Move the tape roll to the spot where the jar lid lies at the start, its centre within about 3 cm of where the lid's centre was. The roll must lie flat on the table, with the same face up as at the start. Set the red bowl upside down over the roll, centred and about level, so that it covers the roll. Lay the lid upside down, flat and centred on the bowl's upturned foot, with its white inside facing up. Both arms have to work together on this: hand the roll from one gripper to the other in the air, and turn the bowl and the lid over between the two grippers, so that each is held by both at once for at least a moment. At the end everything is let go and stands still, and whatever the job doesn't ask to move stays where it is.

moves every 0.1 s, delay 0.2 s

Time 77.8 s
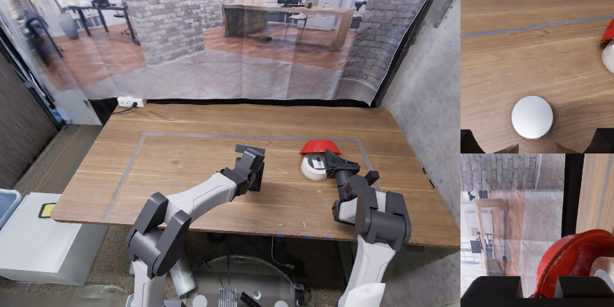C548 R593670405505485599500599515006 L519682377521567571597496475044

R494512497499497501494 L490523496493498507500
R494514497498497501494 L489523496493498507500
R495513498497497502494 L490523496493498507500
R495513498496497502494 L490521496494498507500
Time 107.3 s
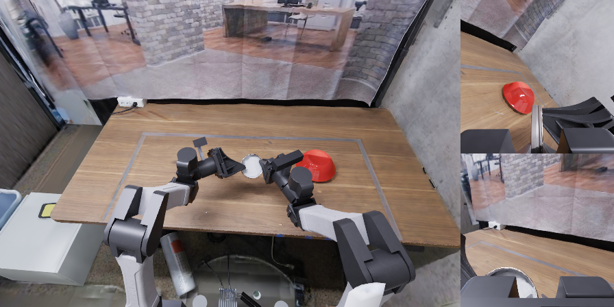C548 R529663387453499588588501547002 L514662380589502546534428440012

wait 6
L500499500500500500534
L500499500500500500534
L500499500500500500530
R501498500 L500499500500500500508
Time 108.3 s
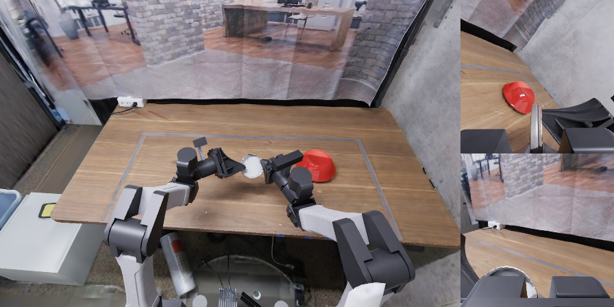C548 R529664387453500588588501547002 L514662380588502547534428440036

R501497500
R501497500
R501497500
R501497500
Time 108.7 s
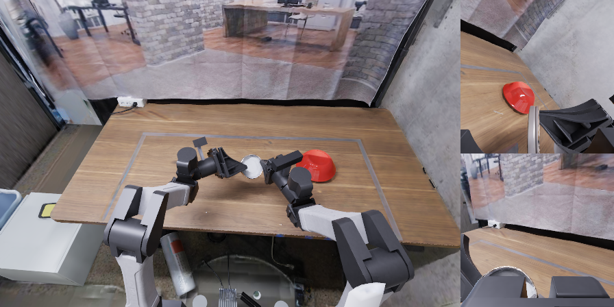C548 R529664387453500588588501547002 L514662380589502546534428440045

R501497500 L498500499
R501497500 L497500498
R500497500 L486499491
R500497500 L474499485
R501497500 L463498479501497504500
R502497500500501500498 L459492476503495507500
R513499504497502499498 L463486476506493513500
R525501508494504498498 L467486477506491518500
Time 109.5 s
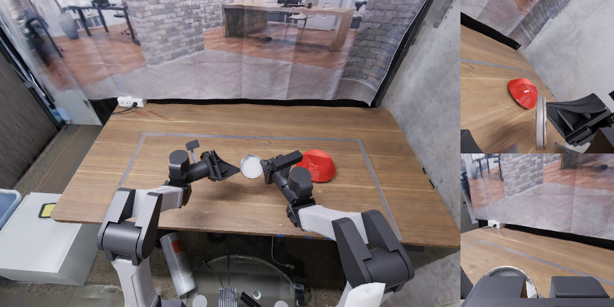C548 R529664387453500588588501547002 L504663376587506549537427443045

R537502512490506497498 L472493480504490520500
R544501514489507496498 L474504483501489520500
R539499511489505496498 L475514487498489518500
R536499508488504496498 L474518488496489517500
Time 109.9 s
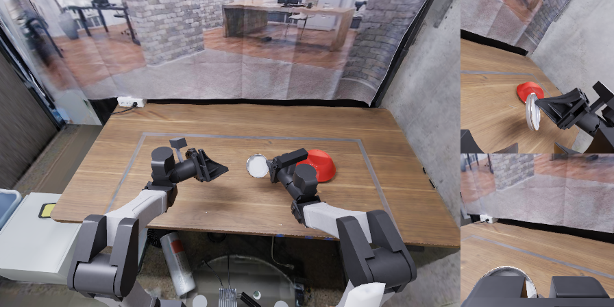C548 R539667390460508591591503540002 L496653371582512556551440438045

R536501507487503496498 L473516488497488517500
R539503507486504495498 L472510487499488517500
R530502504489503496498 L478508489500490514500
R529504503489503496498 L478508490500491513500
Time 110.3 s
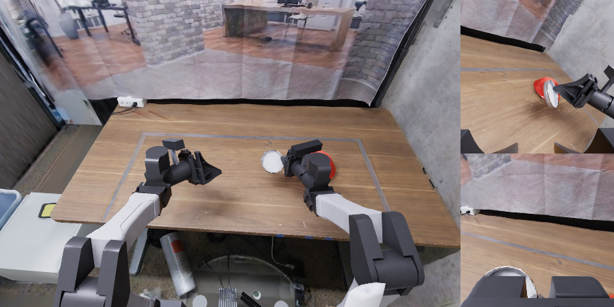C548 R552667395466520592594505534002 L490654369573523564565449444045

R531508504487503495498 L478509490499491513500
R536509507486503495498 L476509490499490514500
R529510505488502496498 L480506491500492511500
R533518504486503496498 L483504493500493510500
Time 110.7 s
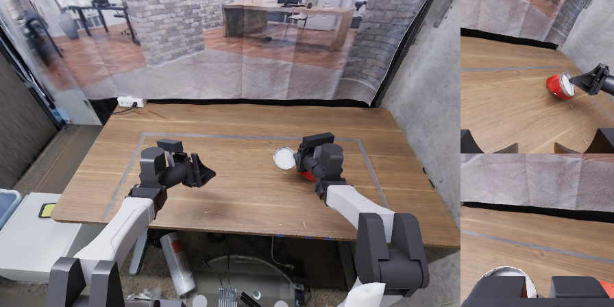C548 R563665398472528592596504528002 L485654366566530569574457448045

R533524503484503496498 L484504494500494509500
R533523505483503496498 L485504494500494508500
R535519506483504496498 L488501495501495506500
R540517505483504495498 L490499497502496505500
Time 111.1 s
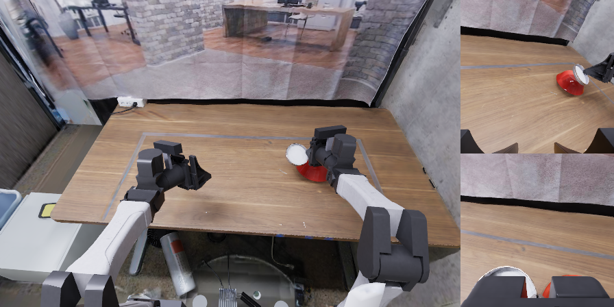C548 R575667401478538590597504522002 L482655365561535571579463451045

R542518506483505495498 L492500498501497504500
R531519501485503496498 L493501498501497503500
R530522500484504496498 L494501498501498502500
R531523500483504496498 L494499499501498502500
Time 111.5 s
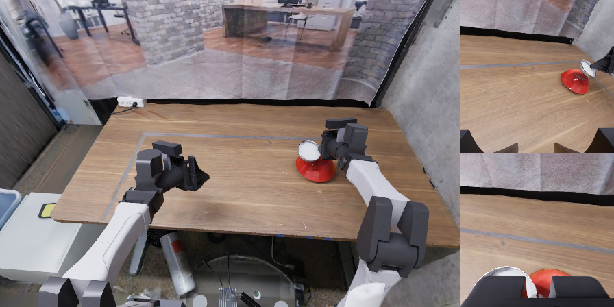C548 R588667406485548586599503515002 L480655364559536572581464453045

R531520503484504496498 L495499499501498502500
R525523505484503496498 L495499499501498502500
R520527503484503497498 L495499499502498502500
R514529503484503497498 L495498499502498502500
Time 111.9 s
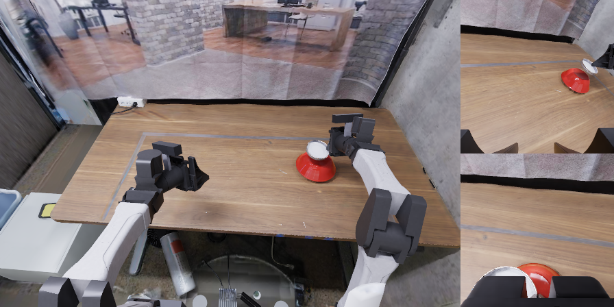C548 R597670409489558581599502512002 L480655364558537572581464453045

R508527498486502498498 L495498499502498502500
R505524496488501498498 L495498499502498502500
R503520495490500499498 L495498499502498502500
R502517498492500499498 L495498499502498502500
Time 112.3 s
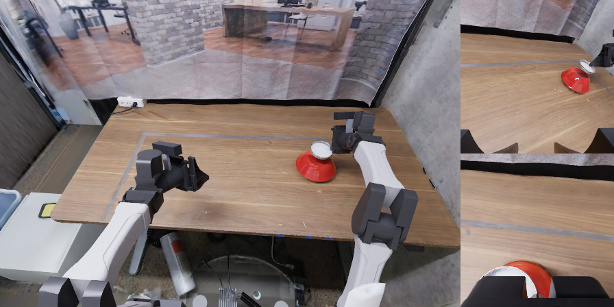C548 R601676412492566575600502509002 L480655364558537572581464453045

R501516499493500499498 L496499499
R501517499494500498498 L497501499
R500517499494500498498 L498504499
R500516498495500499498 L498505499
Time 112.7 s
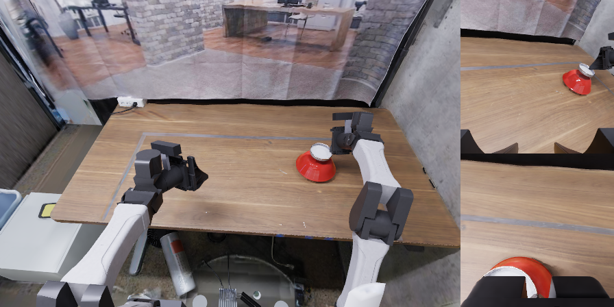C548 R602679412492569572600502508002 L479653364557535574582467453045

R499513498496500499498 L499505499
R498509498497500499498 L499505499
R498508498 L499505499
R498508498 L499505499
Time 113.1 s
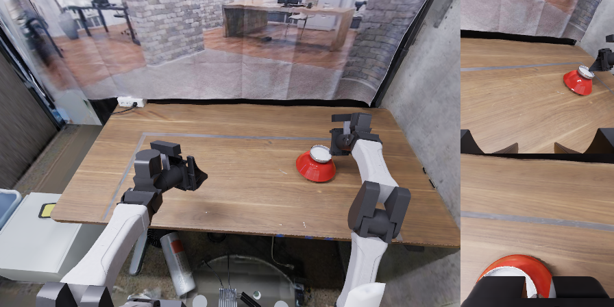C548 R602681412493570571600502508002 L479653364557536574582467453045

R498508498 L499505499
R498507498 L499505499
R498507498 L500504499
R498508498 L500505499
R498508498 L500504499
R498508498 L500504499
R497508498 L500504499
R498508498 L500504499
R497507498 L500504499
R497507498 L500504499
R498507498 L500504499
R497507498 L500502499
R497507498
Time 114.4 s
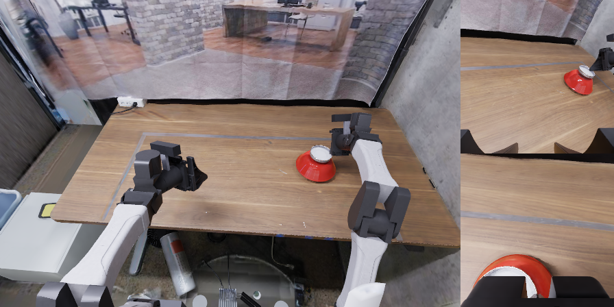C548 R602681412494570571600501508002 L479654364556536574582467454045

R497507498
R498507498
R498507498
R498507498
R498506498
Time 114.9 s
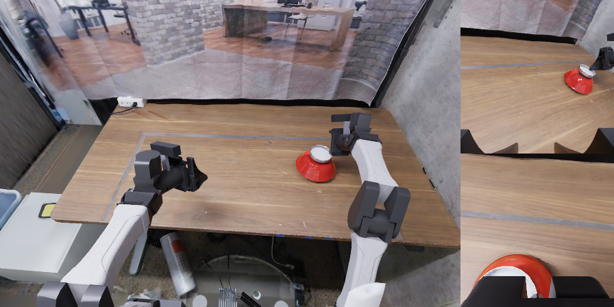C548 R602681412494571570600501508002 L479654364556536574582467454045

R498505499
R499505498
R499505499
R499507499
R499509500
R499510500
R499510500
R499509500
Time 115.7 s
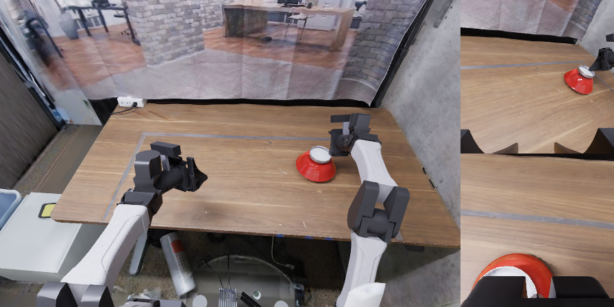C548 R602682412494571570600502508002 L479654364556536574582467454045

R499508500
R499507500
R499507500
R499506500499499499514
R499504500499499499513
R499499501499499499512
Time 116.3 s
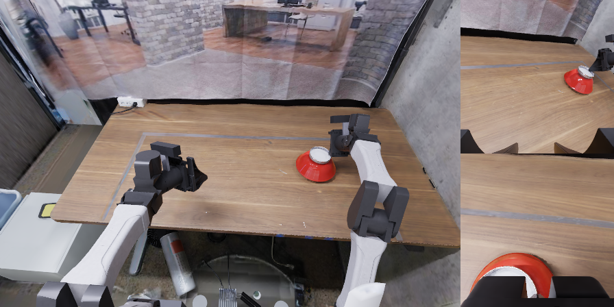C548 R602683412493571570600502508002 L479654364556536574582467454045

R499494502
R499484502
R498476502
R498475497
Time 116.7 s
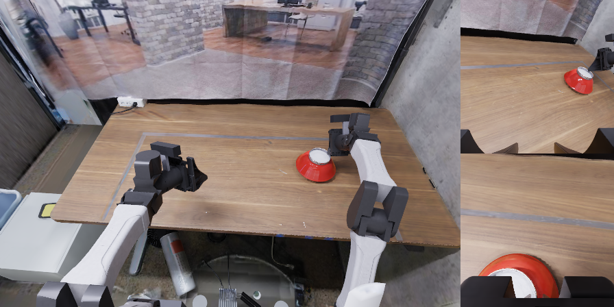C548 R602681413494571570600501508014 L479654364556536574582467454045

R498479492
R499485478497500501540
R501486467497500501540
R503482456499500501532
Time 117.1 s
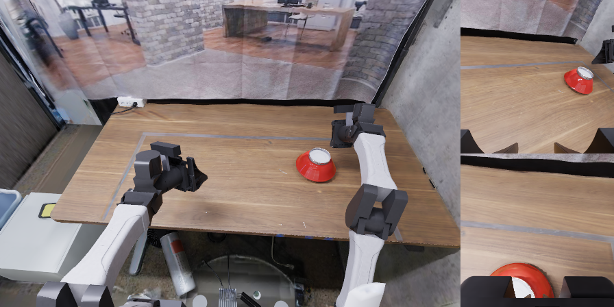C548 R602673414494570571600501508027 L479654364556536574582467454045

R506466458506499500510
R509457465512499499500
R510457473514499499500
R509465479513499499500
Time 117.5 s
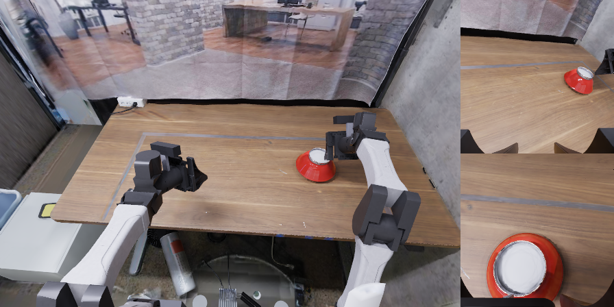C548 R600674398492576565600504508058 L479654364556536574582467454045

R505474483510498499500
R502480485508498500500
R502483488507498500500
R502482489506498500500
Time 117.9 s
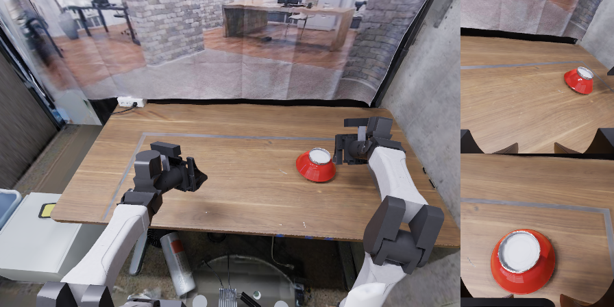C548 R602668391493571570600503508058 L479654364556536574582467454045

R502481490506499499500
R502481490506499499500
R502482489506499499500
R502483489506499500500
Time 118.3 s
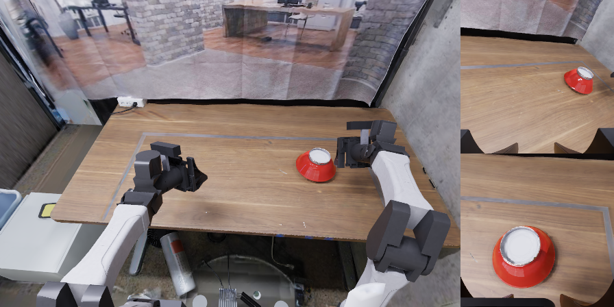C548 R603667387492570571600503508058 L479654364556536574582467454045

R503483490506499500500
R502484493505499500500
R501485496505499499500
R500486498505499499500
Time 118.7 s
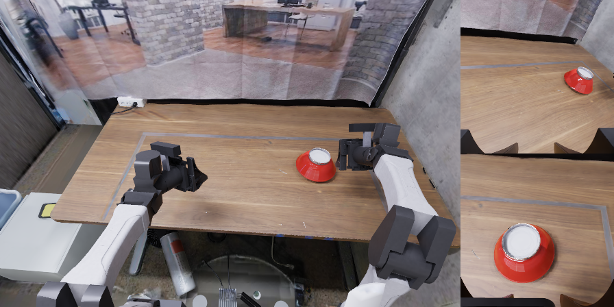C548 R603666385492569572600503508058 L479654364556536574582467454045

R500487498505499499500
R500486497504499499500
R500486497504499499500
R499486497504499499500
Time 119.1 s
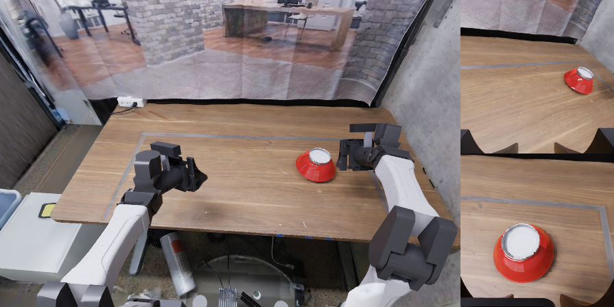C548 R603666385492569572600503508058 L479654364556536574582467454045

R499486497504499499500
R500486497504499500500
R501486497504499500500
R500486497504499499500
R500486497504499499500
R500486497504499499500
R500486497504499499500
R500486497504499499500
R500486497504499499500
R500487497504499500500
R500492499
R501498500
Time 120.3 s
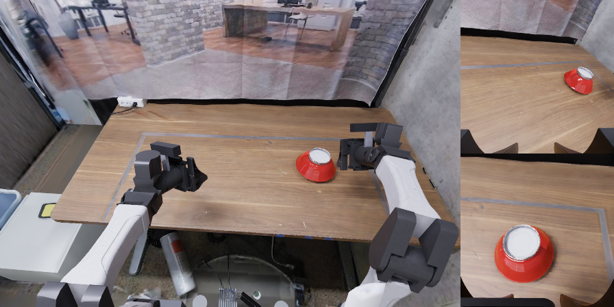C548 R603663384492567574600502509058 L479654364556536574582467454045

R500503500
R500504499
R500504499
R500504500
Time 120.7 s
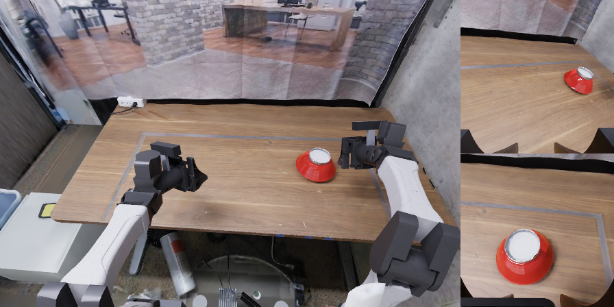C548 R603662384492566575600501509058 L479654364556536574582467454045

R501503500
R501503500
R501503500
R501503500
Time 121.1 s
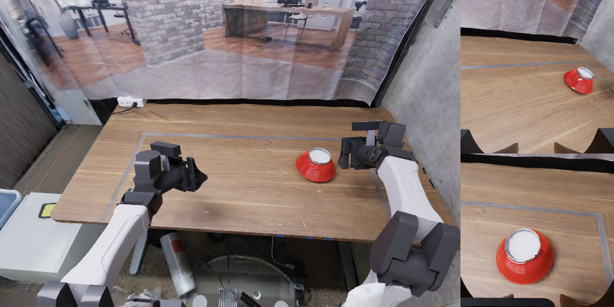C548 R603662384492566575600502509058 L479654364556536574582467454045

R501503500
R501503500
R500503500
R500503500
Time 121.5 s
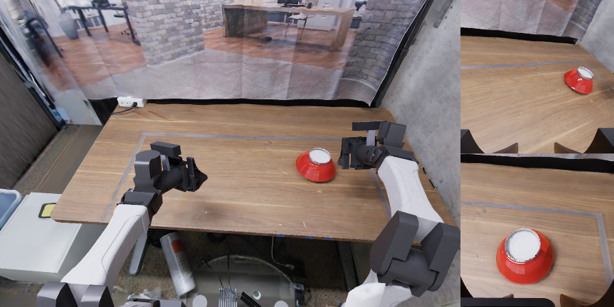C548 R603662384492566575600502509058 L479654364556536574582467454045

R500503500
R500503500
R500503500
R500503500
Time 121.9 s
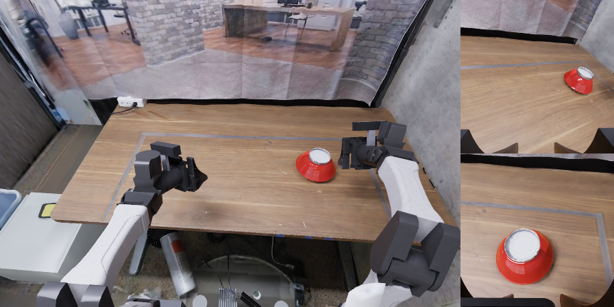C548 R603662384492566575600502509058 L479654364556536574582467454045

done
